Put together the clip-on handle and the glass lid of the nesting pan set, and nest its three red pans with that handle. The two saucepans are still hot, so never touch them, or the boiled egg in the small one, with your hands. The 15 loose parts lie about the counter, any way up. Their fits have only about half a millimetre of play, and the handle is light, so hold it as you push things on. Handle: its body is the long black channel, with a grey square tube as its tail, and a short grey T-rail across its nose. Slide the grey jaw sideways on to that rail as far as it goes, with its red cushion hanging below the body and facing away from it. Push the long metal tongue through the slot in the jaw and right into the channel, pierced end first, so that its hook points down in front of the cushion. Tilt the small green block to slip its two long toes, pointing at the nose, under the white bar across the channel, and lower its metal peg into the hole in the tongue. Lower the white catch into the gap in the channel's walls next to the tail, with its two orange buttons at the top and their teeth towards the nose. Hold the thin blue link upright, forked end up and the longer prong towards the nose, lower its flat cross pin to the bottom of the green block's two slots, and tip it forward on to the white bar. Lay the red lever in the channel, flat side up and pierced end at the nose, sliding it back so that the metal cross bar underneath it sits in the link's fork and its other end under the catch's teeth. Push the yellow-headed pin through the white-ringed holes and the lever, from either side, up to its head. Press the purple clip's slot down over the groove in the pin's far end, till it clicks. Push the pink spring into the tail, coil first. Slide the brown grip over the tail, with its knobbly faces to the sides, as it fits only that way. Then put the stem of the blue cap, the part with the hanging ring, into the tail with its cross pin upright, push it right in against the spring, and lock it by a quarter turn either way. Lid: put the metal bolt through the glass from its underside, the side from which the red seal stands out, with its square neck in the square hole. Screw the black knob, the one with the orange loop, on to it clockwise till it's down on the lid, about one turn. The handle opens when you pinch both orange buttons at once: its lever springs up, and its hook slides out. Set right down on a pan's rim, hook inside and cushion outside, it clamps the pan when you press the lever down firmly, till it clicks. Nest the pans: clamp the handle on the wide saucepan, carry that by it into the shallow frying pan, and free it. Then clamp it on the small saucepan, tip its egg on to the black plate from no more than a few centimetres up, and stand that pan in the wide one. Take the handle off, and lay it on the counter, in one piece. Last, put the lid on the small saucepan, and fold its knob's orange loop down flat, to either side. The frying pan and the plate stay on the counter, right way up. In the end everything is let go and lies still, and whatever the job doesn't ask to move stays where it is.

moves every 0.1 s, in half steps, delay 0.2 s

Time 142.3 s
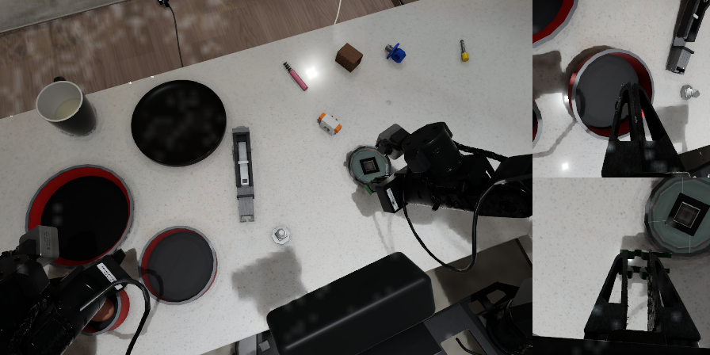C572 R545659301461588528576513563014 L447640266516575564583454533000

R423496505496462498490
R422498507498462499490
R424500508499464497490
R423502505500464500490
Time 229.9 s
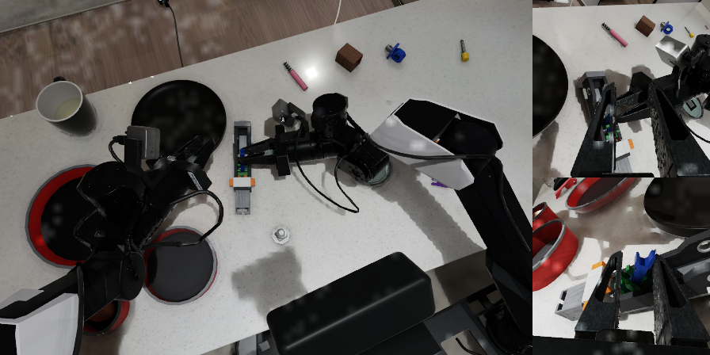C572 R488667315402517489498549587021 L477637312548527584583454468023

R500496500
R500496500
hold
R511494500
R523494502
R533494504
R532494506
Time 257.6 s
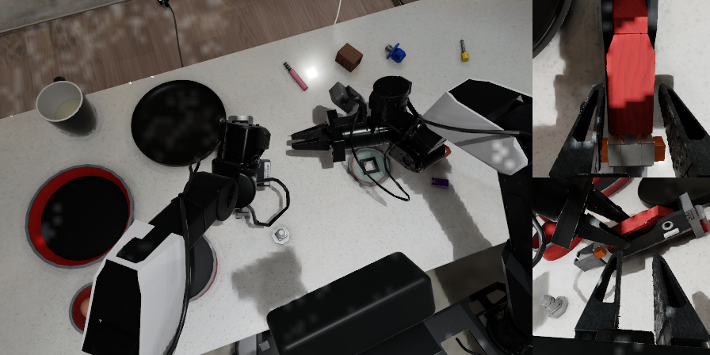C572 R513660320402516489499549587021 L490674312498587549600503499039

L498438510513496495500
L497418497513496495500
L499404487513496495500
L500420496513498495500
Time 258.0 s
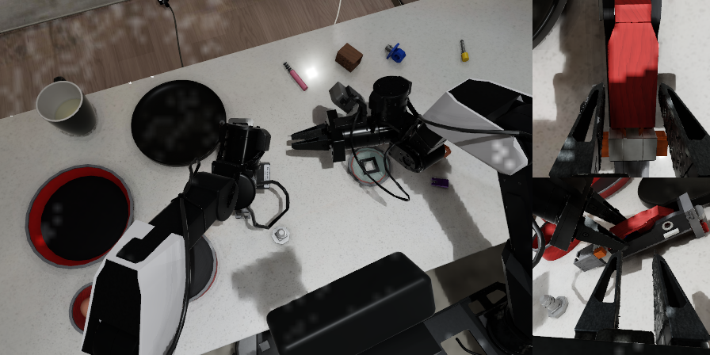C572 R513660320402516489499549587021 L489671310498587549600503500039

L500442511513498495500
L497464516512496497500
L499470517511496496500
L498470519511498496500
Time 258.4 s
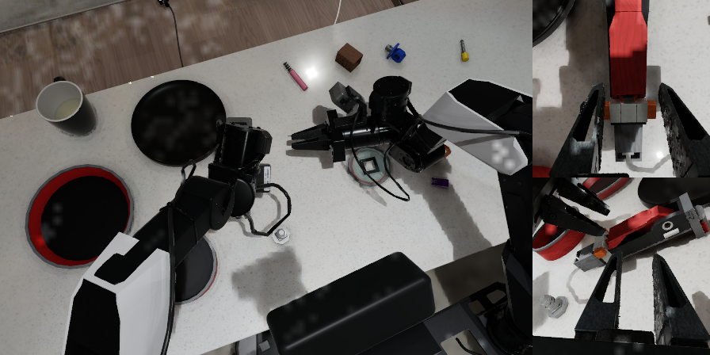C572 R513660320402516489499549587021 L490664308498587550600502500039

L498466519512498497500
L498474514510496498500
L498480510506498496500
L500490504
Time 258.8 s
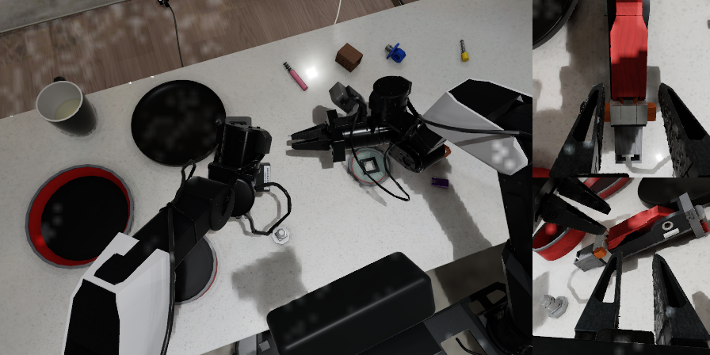C572 R513660320402516489499549587021 L489662309498585552600501501039

L499496502
L501496503
hold
hold
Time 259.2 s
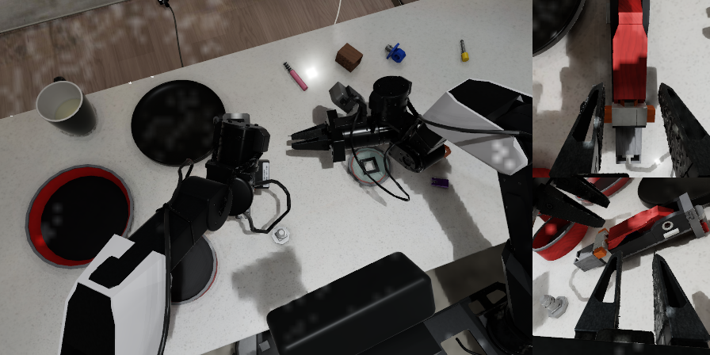C572 R513660320402516489499549587021 L489661309499585553600501501039

hold
hold
R528496515502512496514 L500506489511500500515
R555492529504524491514 L503512479522502501515
R552490530504524491508 L500514471516502503509
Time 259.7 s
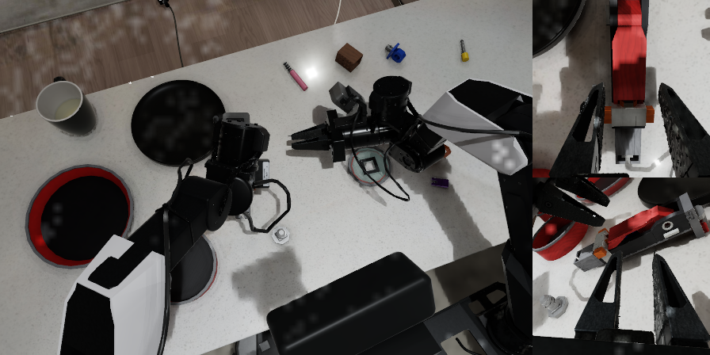C572 R514660320402517490500549587026 L490660310499582557600499502044

R554488531504524491500 L501514470517500501500
R562490532504526491500 L502514472523500502500
R553492528503522493500 L502514472516500503500
R553492528506524492500 L503512479
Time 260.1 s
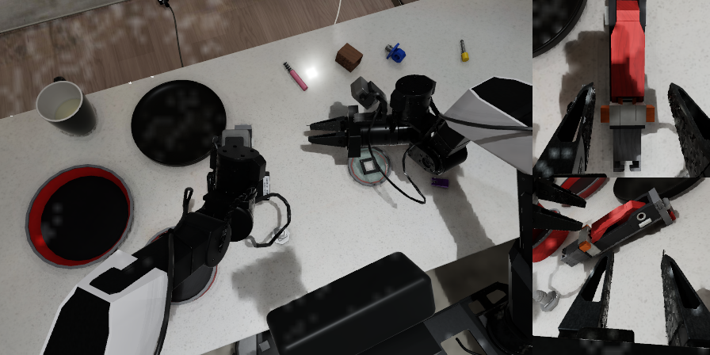C572 R525659326403524507518547586034 L490662306499572569600500502053

R562496532505528489500 L501504492
R554496526503522493500
R555496529504522491500
R562500532505528489500
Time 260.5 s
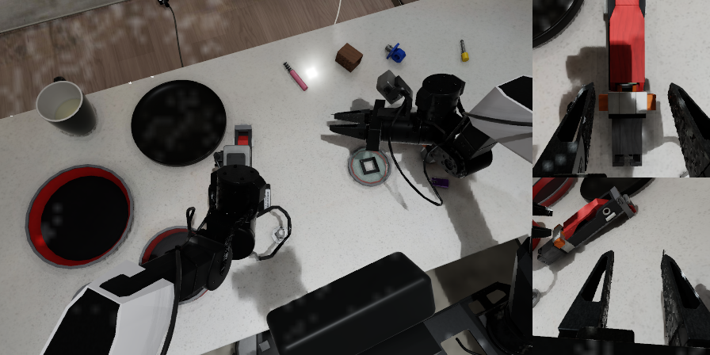C572 R535658331407528523534543584034 L490664304499571571600500501053

R553498528504524491500
R554500526503522493500
R562502532502526490500
R554502526501522492500
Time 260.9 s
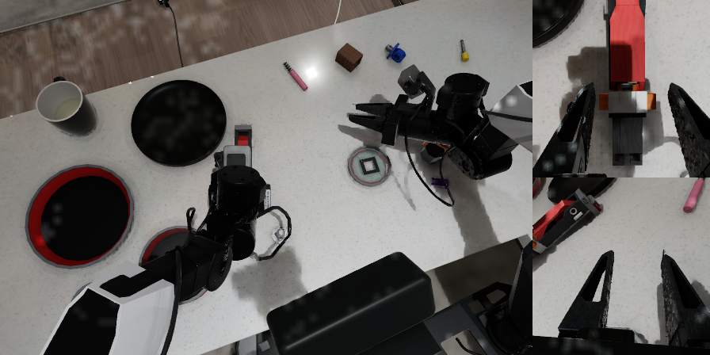C572 R544658337413533537548539579034 L490664304499571571600501501053

R554502526503524493500
R563506531505528489500
R555506525502522490500
R554504526501522492500
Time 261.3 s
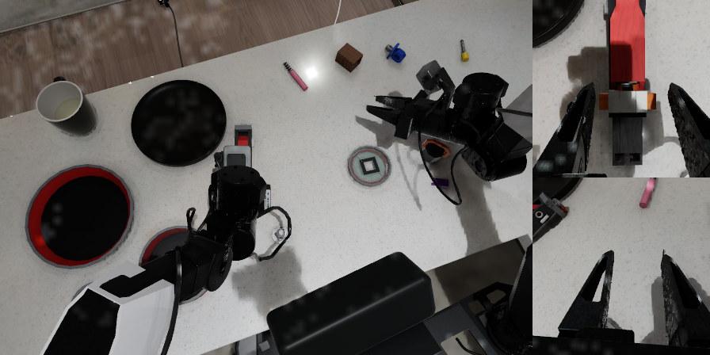C572 R557659343424538553565533569034 L490664304498571571600501501053

R563506531502528490500
R555506525501524492500
R555506525501522492500
R563508531502526490500
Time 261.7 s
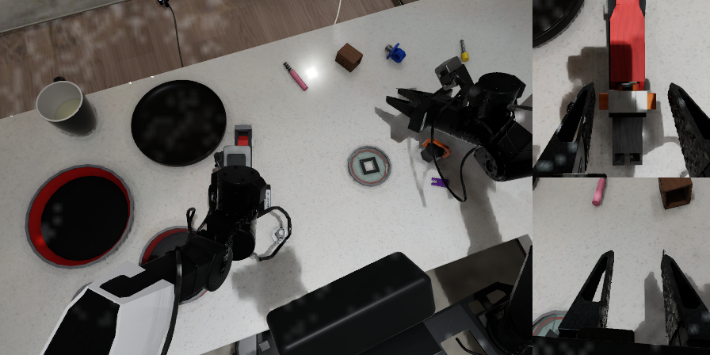C572 R566661347434541563575528560034 L490664304498571571600501501053

R556508527501524492500
R556508527503524493500
R562510532504526491500
R553510528501522492500
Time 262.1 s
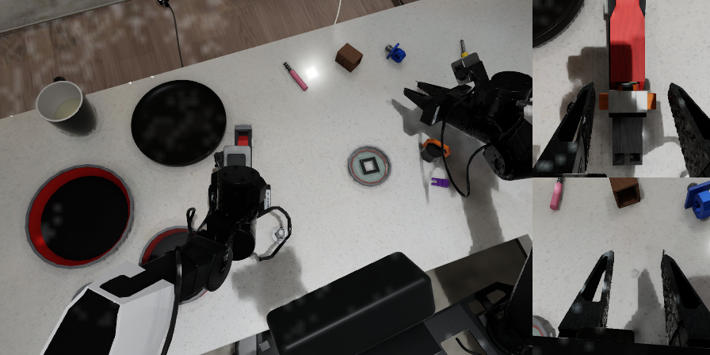C572 R576661352447543573585522548034 L490664304498571571600501501053

R556512527501524492500
R564512533504528491500
R554512526501522492500
R554512526501522492500
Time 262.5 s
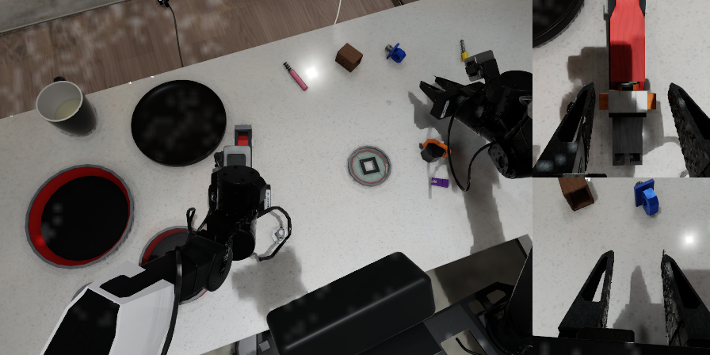C572 R589664358465544582594515532034 L490664304498571571600501501053

R563514531504526491500
R554514526503522493500
R556518527501522492500
R562520532502526490500
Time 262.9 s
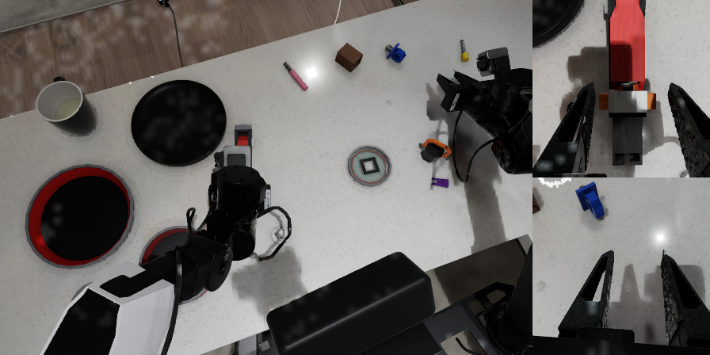C572 R598666362478545587598510519034 L490664304498571571600501501053

R556518527501524492500
R547522521501520494500
R544518520501518494500
R542518519501516494500
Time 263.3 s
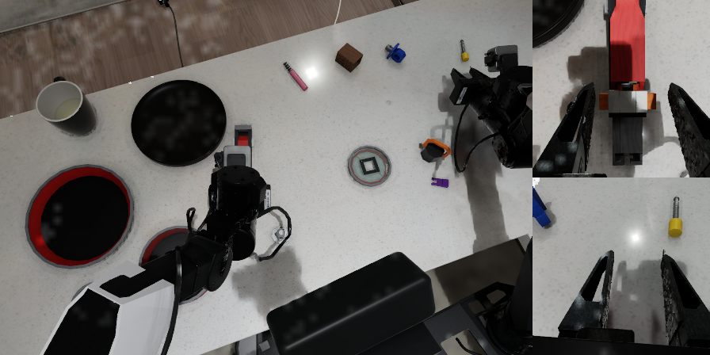C572 R608669368496544590600503503034 L490664304498571571600501501053

R535514516502514496500
R527512512501512498500
R516510514501506498500
R508508517
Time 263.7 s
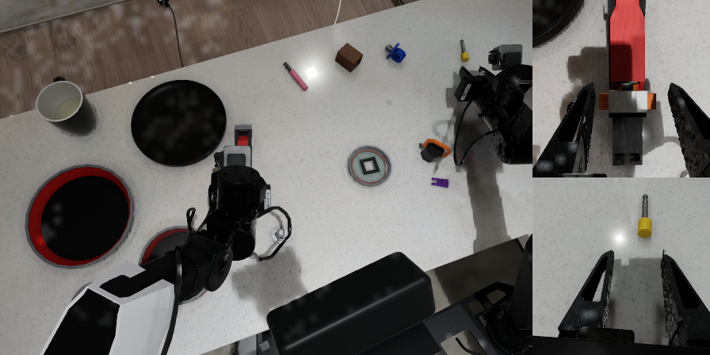C572 R614672370503543590600501496034 L490664304498571571600501501053

R503508517
R504508515
R502508516
R500508515
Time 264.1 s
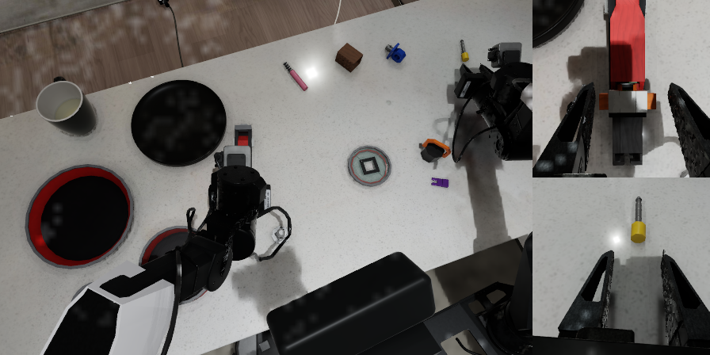C572 R614673373504543590600500495034 L490664304498571571600501501053

R500508511
R500504504
hold
hold
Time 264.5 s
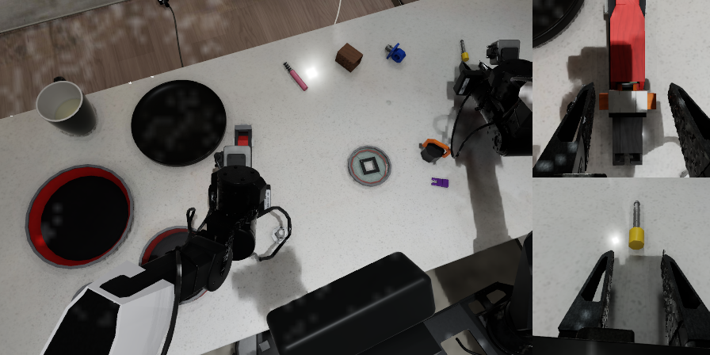C572 R615673375505543590600500495034 L490664304498571571600501501053

hold
R501510518
R500518533500498500500
R501522536
R499520530
R499516526
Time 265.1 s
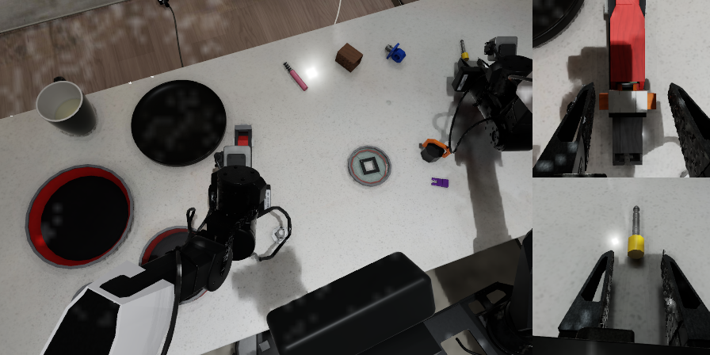C572 R615676379505542590600500495034 L490664304498571571600501501053

R500512524
R500508515
R499506506
hold
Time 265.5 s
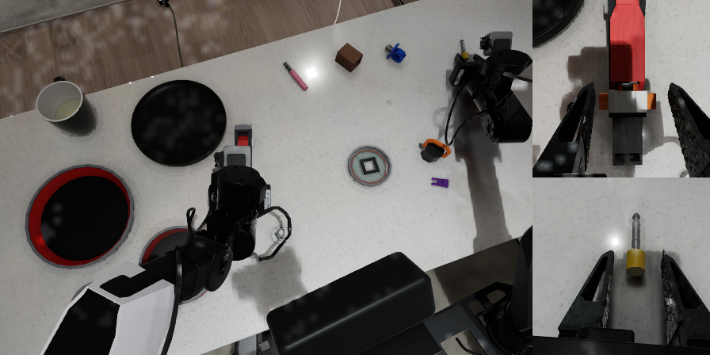C572 R616678383505543590600500495034 L490664304498571571600501501053

hold
R497502501500500500466
R498502499500500500466
R498502499500500500480
